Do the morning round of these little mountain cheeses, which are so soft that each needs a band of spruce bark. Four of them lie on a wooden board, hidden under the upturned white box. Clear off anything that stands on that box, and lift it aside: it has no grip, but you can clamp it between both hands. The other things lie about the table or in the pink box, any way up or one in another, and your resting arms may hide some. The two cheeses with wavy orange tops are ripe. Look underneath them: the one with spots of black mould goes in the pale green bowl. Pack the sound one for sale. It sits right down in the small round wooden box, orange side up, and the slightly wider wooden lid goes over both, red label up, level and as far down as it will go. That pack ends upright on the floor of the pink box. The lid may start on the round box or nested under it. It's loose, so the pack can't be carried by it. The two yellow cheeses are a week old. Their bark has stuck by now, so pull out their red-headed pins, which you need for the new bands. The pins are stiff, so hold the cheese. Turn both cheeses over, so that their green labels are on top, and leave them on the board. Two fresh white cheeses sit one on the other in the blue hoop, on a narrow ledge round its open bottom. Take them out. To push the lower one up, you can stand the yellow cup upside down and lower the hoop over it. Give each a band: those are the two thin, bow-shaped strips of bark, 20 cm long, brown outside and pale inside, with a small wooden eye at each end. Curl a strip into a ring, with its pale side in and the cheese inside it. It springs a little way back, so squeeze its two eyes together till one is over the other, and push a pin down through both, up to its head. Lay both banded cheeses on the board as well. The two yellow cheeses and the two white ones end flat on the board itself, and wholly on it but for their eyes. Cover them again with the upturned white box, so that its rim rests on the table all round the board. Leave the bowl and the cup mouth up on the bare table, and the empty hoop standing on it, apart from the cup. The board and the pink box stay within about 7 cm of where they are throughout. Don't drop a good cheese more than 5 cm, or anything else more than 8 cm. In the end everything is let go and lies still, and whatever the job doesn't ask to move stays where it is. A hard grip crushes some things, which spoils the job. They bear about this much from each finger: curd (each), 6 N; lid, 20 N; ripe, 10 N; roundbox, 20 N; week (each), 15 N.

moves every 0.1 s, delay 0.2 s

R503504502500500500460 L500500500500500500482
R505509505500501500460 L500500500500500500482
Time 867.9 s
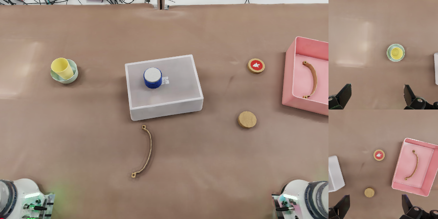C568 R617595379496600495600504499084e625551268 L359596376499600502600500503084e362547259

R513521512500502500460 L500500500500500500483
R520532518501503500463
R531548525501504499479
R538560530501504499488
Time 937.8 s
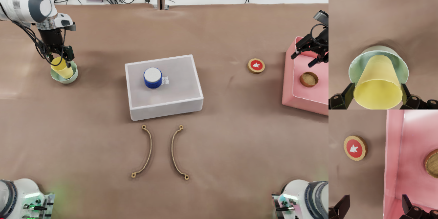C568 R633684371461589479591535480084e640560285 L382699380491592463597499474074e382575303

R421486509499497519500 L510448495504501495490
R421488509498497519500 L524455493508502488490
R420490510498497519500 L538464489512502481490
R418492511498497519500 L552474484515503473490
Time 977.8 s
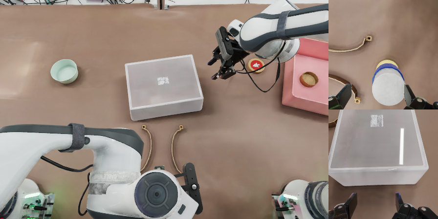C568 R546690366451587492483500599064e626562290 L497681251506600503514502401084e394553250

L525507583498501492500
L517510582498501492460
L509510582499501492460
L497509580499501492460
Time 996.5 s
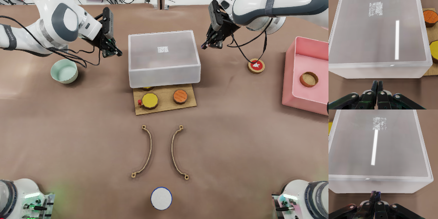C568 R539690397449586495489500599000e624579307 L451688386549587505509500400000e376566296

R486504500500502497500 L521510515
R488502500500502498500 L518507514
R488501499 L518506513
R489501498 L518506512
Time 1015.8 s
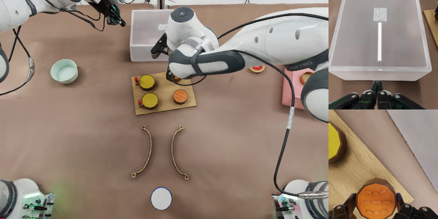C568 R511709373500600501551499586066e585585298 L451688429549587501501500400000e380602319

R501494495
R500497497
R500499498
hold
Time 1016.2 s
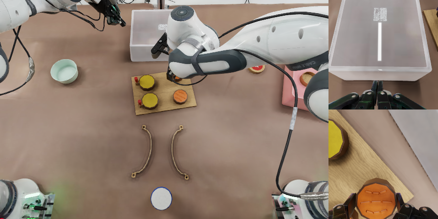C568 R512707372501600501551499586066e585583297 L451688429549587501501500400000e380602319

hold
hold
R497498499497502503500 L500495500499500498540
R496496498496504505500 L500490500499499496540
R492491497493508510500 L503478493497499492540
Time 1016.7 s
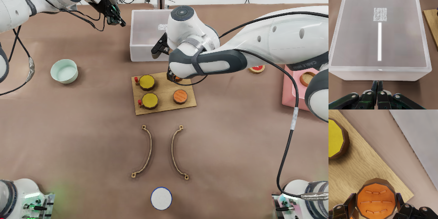C568 R512707372500600501551499586066e586583297 L451688429549587501501500400000e379602319

R490486497491512513500 L506468485496499488540
R486480497487517519500 L514467464493498480540
R483475497485521524500 L520471445491498474540
R481472497483523528500 L524481426489497469538
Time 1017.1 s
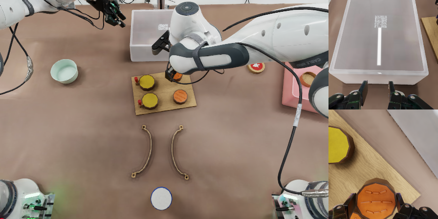C568 R509705370492600494559509581066e588582298 L452684428556583500502498400041e377599319

R480470498483524529500 L524489414488496467526
R481470498483525529500 L524496407487496468513
R480470498483526529500 L523499406488495470500
R481471498484526528500 L523501408488495470500
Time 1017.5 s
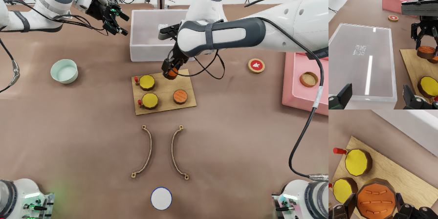C568 R502695368459589481570544556066e598580301 L463677407583556493501486401084e364588315

R482472498484525527500 L525501412488494469500
R486475499486523524500 L524507423487494468500
R488478501488521521500 L525512435487494467500
R491483504491517517500 L526522455488494469500
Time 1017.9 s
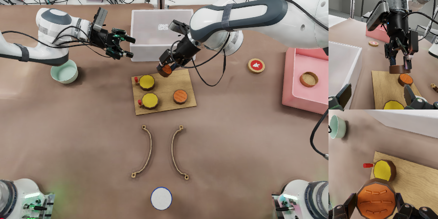C568 R495686365432570480565571528066e607578304 L471677378596527490497475403084e353587314

R492487506493514514500 L526528471489494470500
R493491509495511511500 L525524491491494476500
R494494511496510509500 L523518506492493481500
R495498513498507507500 L518506518494493487500
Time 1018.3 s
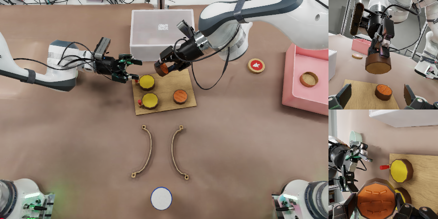C568 R493681363421559483558581513066e612577304 L477684362599504489491468406084e346596317

R497500514499505505500 L516498522496494492500
R498501514500504504500 L512495520497496495500
R498501515501504504500 L509495516498496497500
R498500515501504504500 L506498514498497498500
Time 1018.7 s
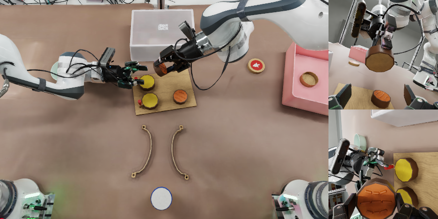C568 R492680363418556485555583508066e614577305 L481688361599492492489465407084e344609321

R498500514501504504500 L505500512497497499500
R499500514501503504500 L504502511497497499500
R499501514501503503500 L504502511497497499500
R499501514501503503500 L504502511497497499500
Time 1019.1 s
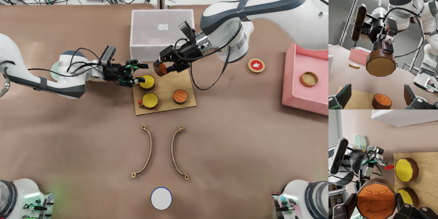C568 R492680363418555485555583507066e614577305 L482686362599491492489466407084e345609322

R499501514501503503500 L504502511497497499500
R499501514501503503500 L504502511497497499500
R499501514501503503500 L504503509498498499500
R499501513501503503500 L503504506
R498500511501502503500 L501504503
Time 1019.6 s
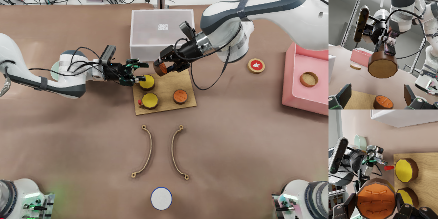C568 R492680363418555486555583507066e614578305 L483686364599491494491465407084e345609322

R497499508501501503500 L500503502
R495498507 L499503502
R495497506 L498503502
R495497505 L498503502
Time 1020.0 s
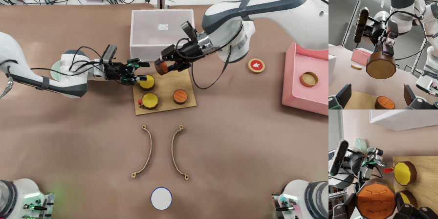C568 R493681365417554487554584507066e616579306 L484686365599491494491464407084e346610322

R495497505 L499503501
R496498505 L499502501
R496498505 L499502501
R496498506 L499502501
R496498505 L499502501
R496498505 L499502501
R496498505 L499502501
R496498505 L500502501
R496498506
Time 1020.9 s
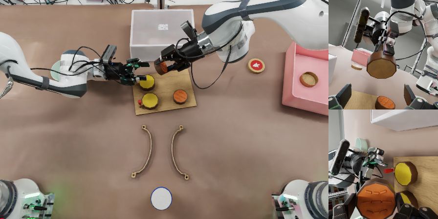C568 R492681365417554487553584507066e616579307 L483686365599490494491464407084e346610322

R497498505
R497499504
R498500502
R498500502
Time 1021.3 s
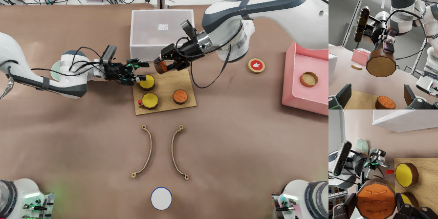C568 R492680366416553488553585507066e616579307 L483687365599490495491464407084e347610322

R498500501
R498500501
R498499501
R498499502
R498500502
R498500502
R499500501
hold
R499500501
R504500501500501499500 L502501499501500503500
R509500501 L505502497501501505500
R524500500499501496500 L511503494504502511500
R539500499499501494500 L518505491506504517500
R561500496499501490500 L527504486510506526500
R579499491498501487500 L533503482512508533500
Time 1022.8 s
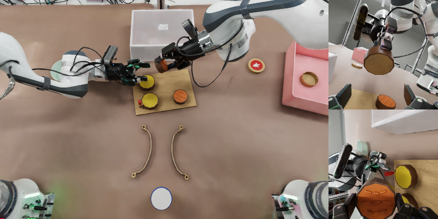C568 R494680367416553489553585506066e617579307 L485688364600493494492464407084e349609322

R593498487498501484500 L536502478514509539500
R602498484498501482500 L536502475516510542500
R605498484498501481500 L533503474517511543500
R605498485497501480500 L528506477517511543500
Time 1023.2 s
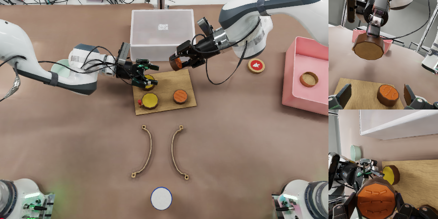C568 R511681370419558492558582504066e622573302 L496691360597521489495471404084e362598319

R603498488496501480500 L521508484518510542500
R601497491496502480500 L518509491518509540500
R600497496496503480500 L514508496518508538482
R599497498496503481500 L511508500517507535482
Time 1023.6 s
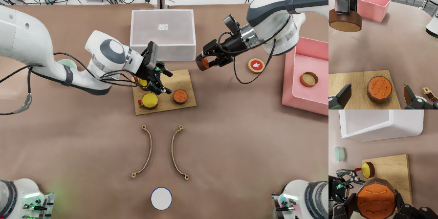C568 R538682370427568492568573502066e627564292 L508693351578560483492482402084e385583308

R597496501496503481500 L512513500515506531482
R596495503496503482500 L513519499512506527500
R595495504496503482500 L507524503509504521500
R594494505496504483500 L501528508507503515500
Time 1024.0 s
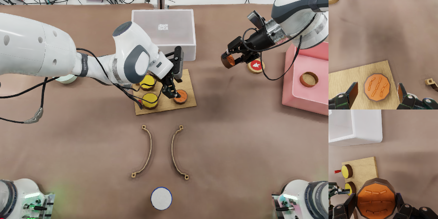C568 R565682374438578493578562500066e630560286 L515695346551585489489494401066e404578294

R594492504496504483500 L496528512505502509500
R594490503495504483500 L492526514503501506500
R594489497495504483500 L492518514502501504500
R594489493495505483500 L493510513502500503500
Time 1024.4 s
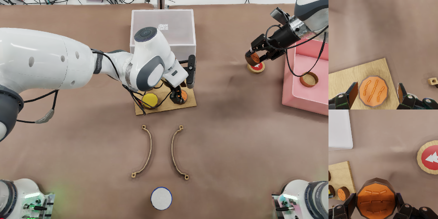C568 R591684377449586494586551497066e633558284 L518701344539592493486498401066e412581289

R594489485496505483500 L495505511502500502500
R593489479496505482500 L495502510
R592488472496505482500 L494503509
R591489465496505482500 L494503509502501502500
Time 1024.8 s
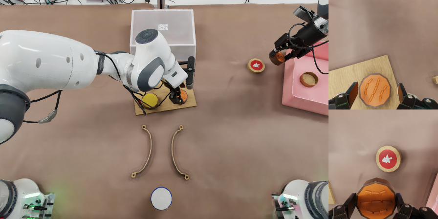C568 R617684378461592494592539493066e636558282 L517704345538592493486498401066e413583290

R589496460495505481500 L494503509502501502500
R588502456495506480500 L494503509502501502500
R577517459496506480500 L494503509502501502500
R567529464497506480500 L493504509502501502500
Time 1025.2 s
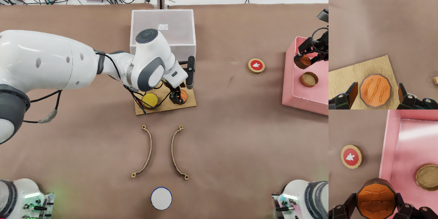C568 R646686371476597492597523489066e639557279 L517703346538592493486498401066e413583290

R548538472497506482500 L494503508
R533543479497505485500 L496503506
R520541487498504489500 L497503504
R513537493498503491500e500511520 L498502503
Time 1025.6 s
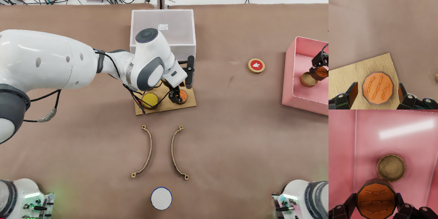C568 R661694364489599491598509485066e641557279 L516704347537593494485500401066e413583290

R510526495499503493500e497508516 L498502503
R510516496499502493500 L498502503
R509504496499502494500 L498502503
R510497496499502494500 L498502503
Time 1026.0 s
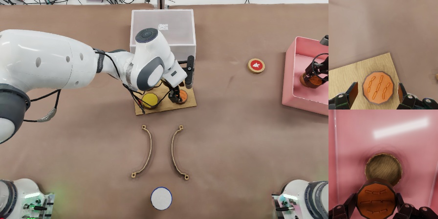C568 R662707362493599490598505484066e643561284 L516704347537593494485500401066e413583290

R512493496499502495500 L498502503
R512493496499502495500 L499501502
R512493496499502495500
R511493496499502495500
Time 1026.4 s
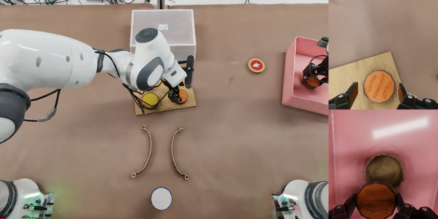C568 R662709362493599490598505483066e643562286 L516704348536593495485500401066e413583290

R511493497499501495500
R511493497499501495500 L501500498
R511493497499501495500 L501500498
R511493497499501495500
R511493497499501495500
R509492497500502495500
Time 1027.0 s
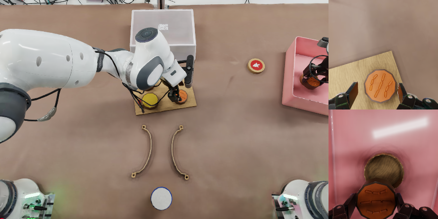C568 R662709362494599490599504483066e643562286 L515704348536593495485500401066e413583290

R506492498500502497500
R503493498
R501494498
R501494498
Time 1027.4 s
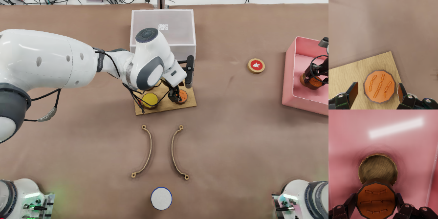C568 R665708361497599489598501482066e643562286 L516704348536593495485500401066e413583290

R501494498
R501494498
R501494498
R501494498
R501495497
R500496497
R499498496
R498500495
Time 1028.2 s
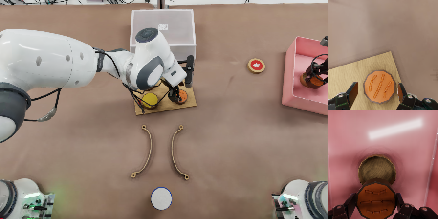C568 R665707362497599490598501482066e642561285 L516704348536593495485500401066e413583290

R498500494
R499501494
R500501499497499500500
R501501503495499500500
R502502510492500501500
R503504519490500501500
R504511521491500502500
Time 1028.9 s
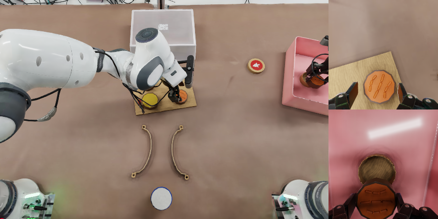C568 R665706362498599487598500482066e642562286 L516704348536593495485500401066e413583290

R504519520492500502500
R503525514494500502500
R503526509496500501500
R502521505497500501500
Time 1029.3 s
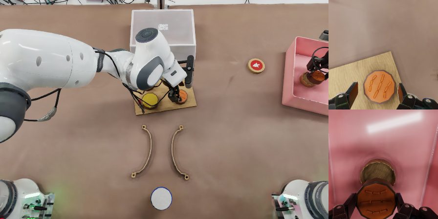C568 R666705366497598482598500482066e643564289 L516704348536593495485500401066e413583290

R501515504
R501510506
R501509508
R501509509
